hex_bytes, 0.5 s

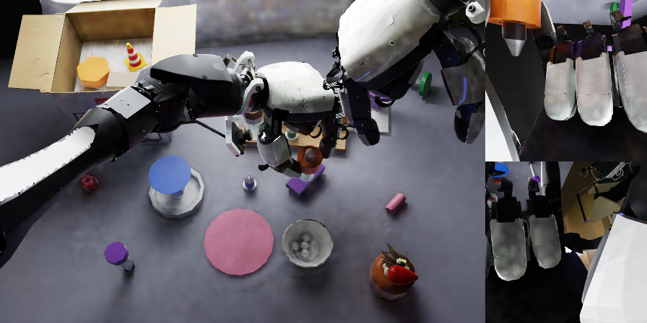R 136 446 268, 8 66 -75, 92 -35 -20, 71, tips 37 120 70, 41 24 77, 22 73 5, 37 71 -9, 48 71 -25. L 46 636 338, 47 53 -71, 84 0 55, 32, tips 44 -100 70, 44 -41 73, 22 -72 11, 34 -72 -3, 47 -70 -18. Camera 712, -7 88 47, 100 8 0

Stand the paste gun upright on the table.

8008008008008008002FB800800800800800800800800800800800800800800800802808807800800800CB5800800800800800800800800800800800800800800800
